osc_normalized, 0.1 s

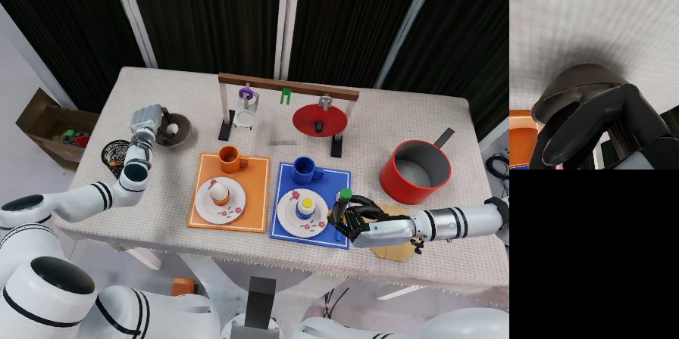R 288 -141 214, 66 52 -54, -65 76 -7, 20, tips -21 102 111, -40 120 134, -37 79 86, -44 88 62, -63 86 55. L 521 327 39, 35 -49 -80, 91 39 15, 33, tips 5 92 116, 25 121 142, 24 83 82, 40 84 70, 57 81 61. Camera 5 1 834, 47 7 -88, 15 -99 0

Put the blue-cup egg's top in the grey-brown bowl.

[0.000, 0.000, 0.000, 0.000, 0.000, 0.000, 1.00, 0.000, 0.000, 0.000, 0.000, 0.000, 0.000, 0.000, 0.000, 0.000, 0.000, 0.000, 0.000, 0.000, 0.000, 0.000, 0.000, -0.002, -0.001, 0.000, 0.000, 0.000, 0.26, 0.000, 0.000, 0.000, 0.000, 0.000, 0.000, 0.000, 0.000, 0.000, 0.000, 0.000, 0.000, 0.000, 0.000, 0.000]
